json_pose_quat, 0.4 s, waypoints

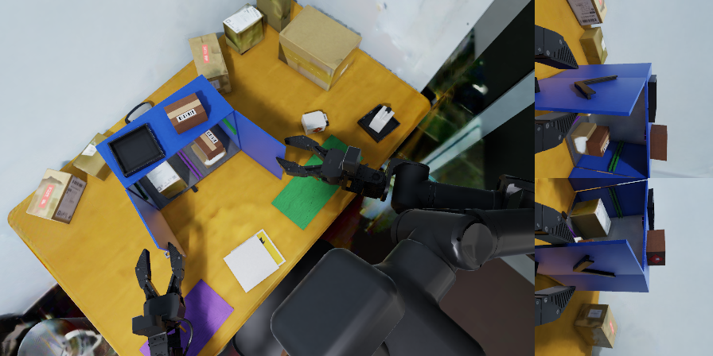R 373 -260 178, 92 33 -20, 33 -94 -2, 56. L 418 153 179, 84 -50 -20, -51 -86 1, 56. Camera 163 26 1028, 21 -22 -95, -73 -69 0
{"right": {"position": [0.373, -0.260, 0.178], "rotation": [0.112, -0.765, -0.123, -0.621], "gripper": 0.056}, "left": {"position": [0.418, 0.153, 0.179], "rotation": [0.173, 0.747, -0.202, 0.609], "gripper": 0.056}}

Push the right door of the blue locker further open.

{"right": {"position": [0.357, -0.309, 0.176], "rotation": [0.116, -0.763, -0.143, -0.620]}, "left": {"position": [0.410, 0.204, 0.176], "rotation": [0.183, 0.744, -0.226, 0.601]}}
